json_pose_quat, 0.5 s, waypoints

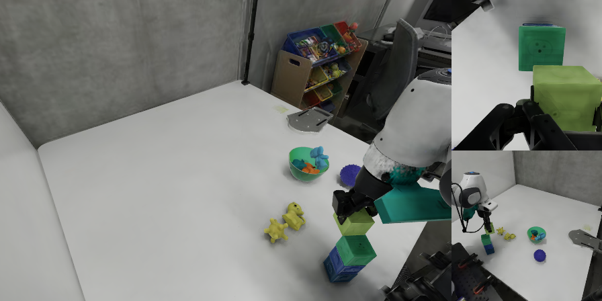R 377 138 207, -2 -1 -100, 43 90 -2, 48. Camera 281 543 655, 65 -38 -67, -47 -88 4
{"arm": {"position": [0.377, 0.138, 0.207], "rotation": [0.007, -0.222, -0.975, 0.009], "gripper": 0.048}}

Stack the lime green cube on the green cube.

{"arm": {"position": [0.349, 0.139, 0.210], "rotation": [0.002, -0.228, -0.974, 0.004], "gripper": 0.008}}
